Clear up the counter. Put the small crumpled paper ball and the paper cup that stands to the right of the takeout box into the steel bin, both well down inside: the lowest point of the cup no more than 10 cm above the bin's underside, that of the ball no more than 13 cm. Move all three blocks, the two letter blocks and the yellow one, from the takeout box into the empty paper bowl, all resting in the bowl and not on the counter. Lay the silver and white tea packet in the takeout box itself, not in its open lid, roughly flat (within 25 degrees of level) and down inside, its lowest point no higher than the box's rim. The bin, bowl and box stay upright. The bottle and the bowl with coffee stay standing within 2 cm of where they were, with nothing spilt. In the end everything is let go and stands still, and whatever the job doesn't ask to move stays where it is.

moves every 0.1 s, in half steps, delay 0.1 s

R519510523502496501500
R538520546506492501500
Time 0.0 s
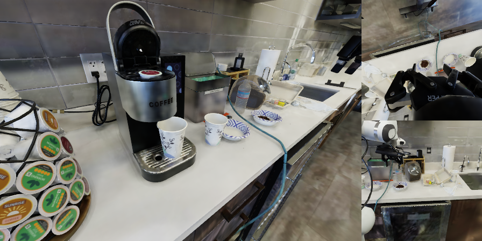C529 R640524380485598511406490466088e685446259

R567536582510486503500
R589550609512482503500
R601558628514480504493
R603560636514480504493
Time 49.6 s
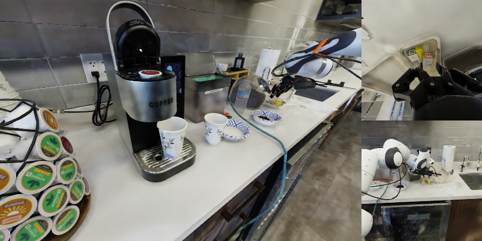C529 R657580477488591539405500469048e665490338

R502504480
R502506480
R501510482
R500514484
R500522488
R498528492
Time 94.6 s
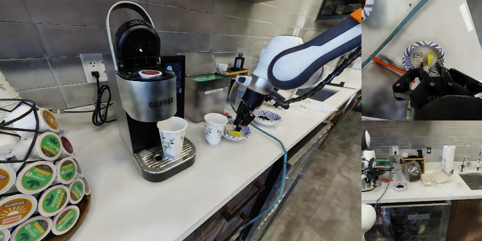C529 R565580383479598504483501401046e648460303

R636416561
R653434568496516500500
R656448566493526503500
R645460557489548507500
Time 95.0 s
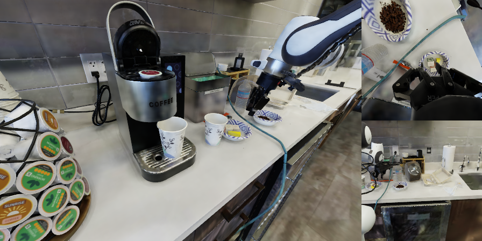C529 R582568395479597506479501402046e656456301

R636466549486566512500
R629472542484586516500
R624474539481600519500
R622476538481608519500
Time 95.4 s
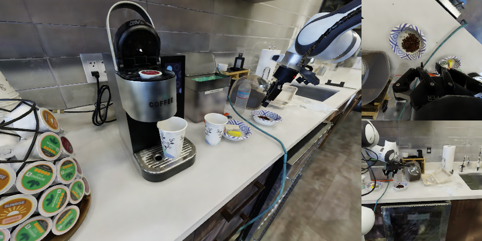C529 R603564408475596508449494414046e661455301

R620476541483612520500
R619476543483612520500
R618476545484614523500
R617476547484614523500
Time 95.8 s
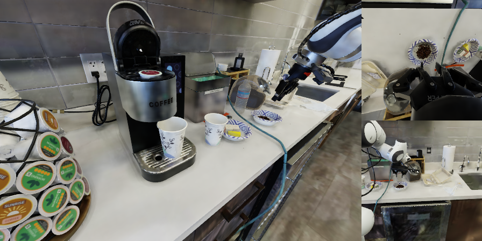C529 R621562418472595515413482453046e665454301

R618476548484614523500
R615478550485614526500
R613480553485614528500
R608482558485612533500
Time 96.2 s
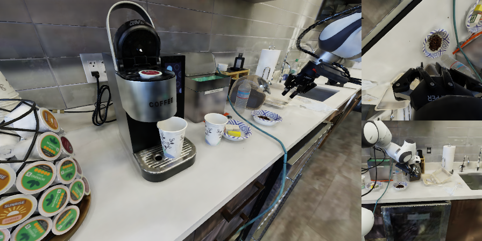C529 R640559427473593524405470508046e668454302

R605486563486610536500
R603494566488610539489
R602498571489608542489
R600502571491608546485
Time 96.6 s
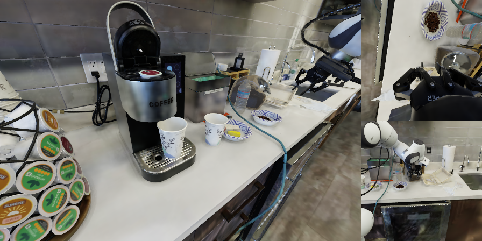C529 R657557435473590534429457556039e670455305

R600504571493608547494
R598504573495606548488
R597504572495606551493
R597502572495606551488
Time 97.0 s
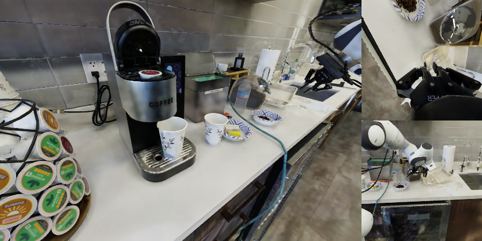C529 R673557445474585546478448583024e671458310

R598502573497606552493
R600500574498606550488
R601502577498604550493
R600504578501600549488
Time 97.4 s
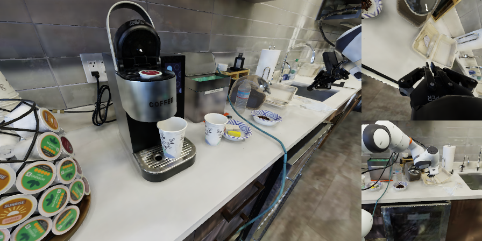C529 R688558455481580557534451580010e672463316

R600506583502596550493
R599512587506588548494
R600516590509582547500
R597520595513574545500
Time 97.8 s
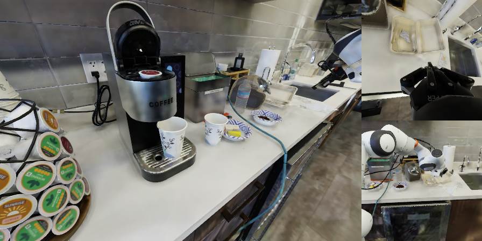C529 R703559465491576565576463554001e672470324

R596522600515568541500
R596524604519562539500
R594526608521558538500
R586526605523554535500
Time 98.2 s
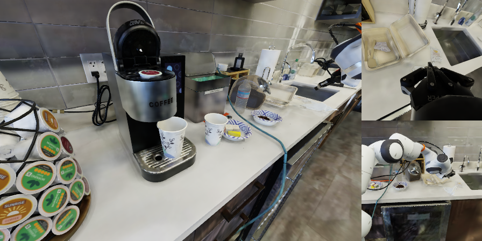C529 R718563476498570571595478524000e675481333

R579528606524550533500
R565528597522542529500
R552528592520536526500
R535530582518530520500
